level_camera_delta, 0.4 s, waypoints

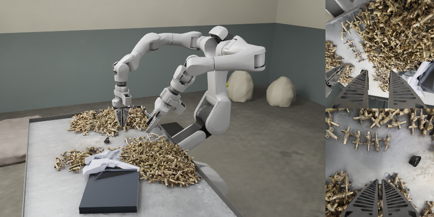R -240 740 1752, -3 100 -2, -86 -3 -51, 8. L -71 636 1483, -52 83 21, 1 25 -97, 56. Camera 804, 0 34 94, 100 0 0

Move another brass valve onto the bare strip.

R519492388480519513492 L500500500500500500501
